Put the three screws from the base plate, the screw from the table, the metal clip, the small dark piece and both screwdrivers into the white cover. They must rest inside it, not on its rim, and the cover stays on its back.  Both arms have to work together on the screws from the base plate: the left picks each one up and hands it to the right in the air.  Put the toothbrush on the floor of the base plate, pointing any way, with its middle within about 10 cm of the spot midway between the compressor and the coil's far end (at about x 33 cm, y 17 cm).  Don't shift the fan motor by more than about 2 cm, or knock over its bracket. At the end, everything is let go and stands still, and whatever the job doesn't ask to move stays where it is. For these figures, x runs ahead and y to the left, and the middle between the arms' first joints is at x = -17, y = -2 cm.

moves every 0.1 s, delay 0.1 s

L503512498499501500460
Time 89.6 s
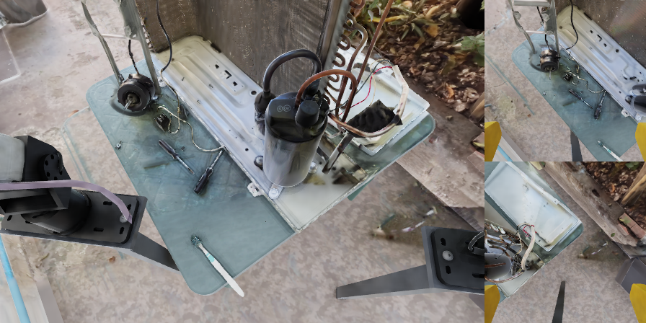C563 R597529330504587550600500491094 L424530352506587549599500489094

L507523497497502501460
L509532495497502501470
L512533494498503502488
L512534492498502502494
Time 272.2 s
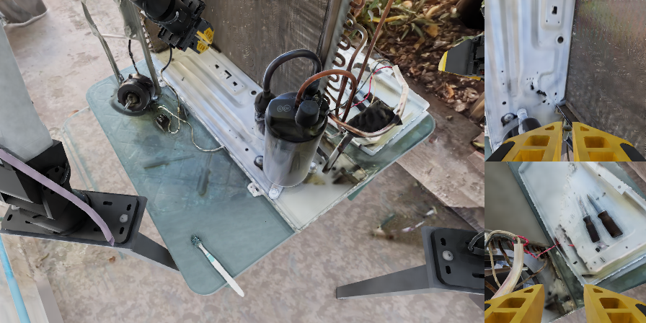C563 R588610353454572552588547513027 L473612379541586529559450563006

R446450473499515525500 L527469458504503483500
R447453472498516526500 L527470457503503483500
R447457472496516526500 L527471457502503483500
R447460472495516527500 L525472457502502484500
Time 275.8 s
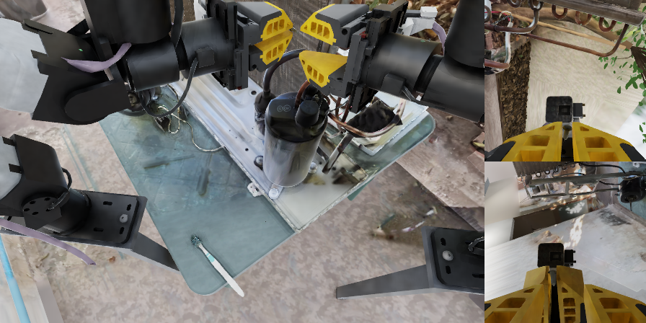C563 R513563323426522564499594467027 L509563327587520545505405532006

R500496500 L500504500
R500497500 L500503500
R500498500 L501502500
hold
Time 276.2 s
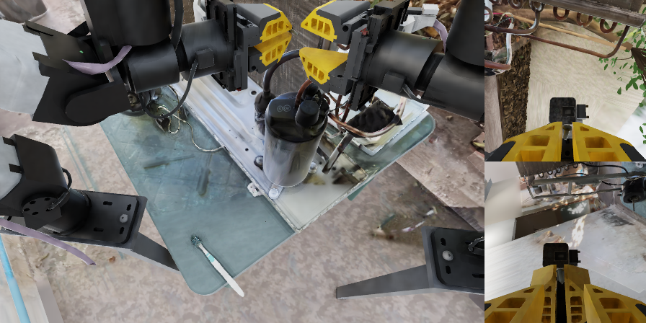C563 R513563323426521564499595468027 L509563327587520545506405532006

hold
hold
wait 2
R497500502
R495500504
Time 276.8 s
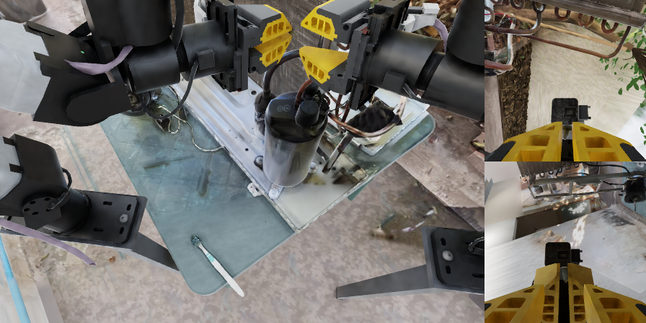C563 R513562323426520564498595468027 L509564327587521545506406532006

R493502505
R494507504
R494508504
R494507504
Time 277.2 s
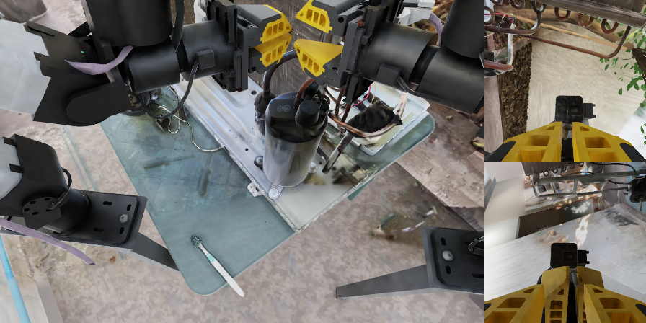C563 R511561325426519565497595469027 L509564327587521545506406532006

R494506503
R496507502
R497507500
R498507500
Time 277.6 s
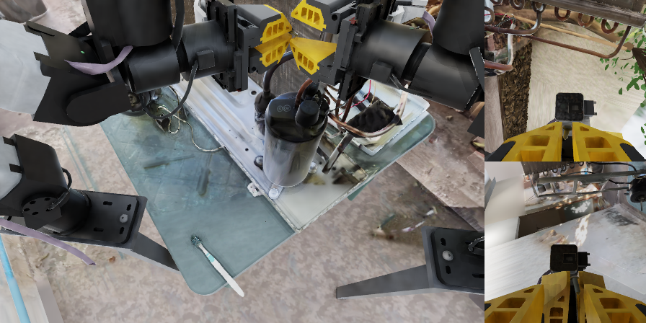C563 R510561326426519564497595469027 L509564327587521545506405532006

R499506500
R499506500
R499505500
R499504500499500499495
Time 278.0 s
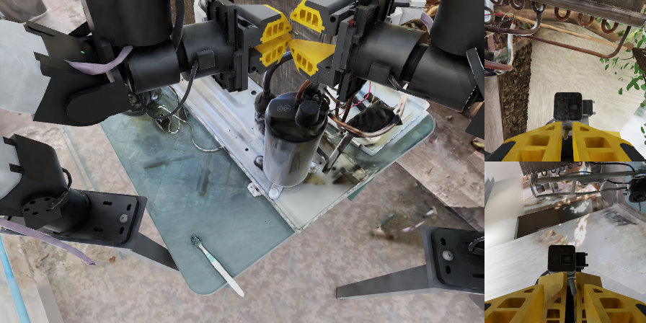C563 R510562326426519564498595469027 L509564327587521545506405532006

R500502500499501500495
R500501501500501500495
R501501501500501500495
R501501501500500500495
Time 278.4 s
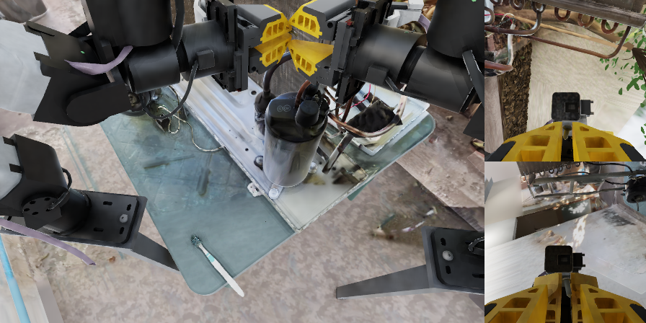C563 R510563326426520564498595468021 L509564327587521545506405532006

R501500500500500500495
R500500500500500500495
R500500500500500500495
R500500500500500500495
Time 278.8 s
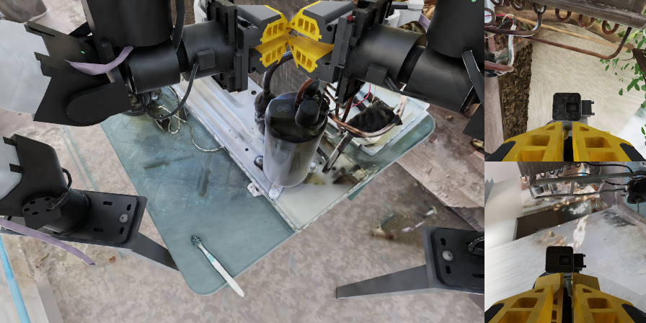C563 R510563326426520565498595468013 L509564327587521545506406532006

R500500499500500500495
R500500499500500500495
R500499499500500500495
hold
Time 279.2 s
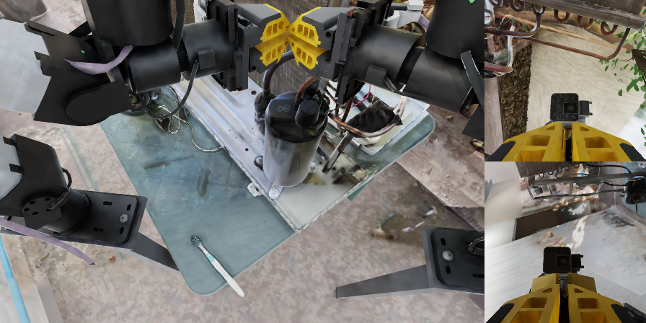C563 R510563326427521565499595468003 L509564327586521546506405532006

hold
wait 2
R500498500500500501509
hold
hold
